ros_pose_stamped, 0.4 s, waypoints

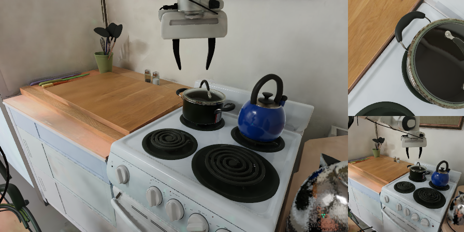R 648 -139 269, 11 -2 -99, 54 -84 8, 85. Camera 59 -474 439, 72 49 -48, 58 -81 4
pose: {position: {x: 0.6480, y: -0.1386, z: 0.2690}, orientation: {x: 0.957, y: 0.285, z: 0.049, w: 0.025}}
gripper: {position: 0.0852}

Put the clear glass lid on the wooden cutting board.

pose: {position: {x: 0.6853, y: -0.1679, z: 0.2768}, orientation: {x: 0.947, y: 0.316, z: 0.054, w: 0.029}}
